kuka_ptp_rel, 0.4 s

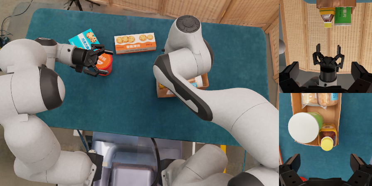R joints 53 -25 -37 -140 -15 121 63, 422 -142 296, 1 4 -100, -99 -14 -2, 81. L joints -2 18 19 -130 -73 73 -74, 441 115 271, -13 -99 0, 99 -13 0, 85. Camera 19 -43 1194, 30 2 -95, 8 -100 1

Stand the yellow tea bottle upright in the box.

R: PTP_REL {A1 0.11, A2 0.10, A3 -0.16, A4 -0.09, A5 0.11, A6 0.15, A7 -0.26}
R: GRIP(85.0)
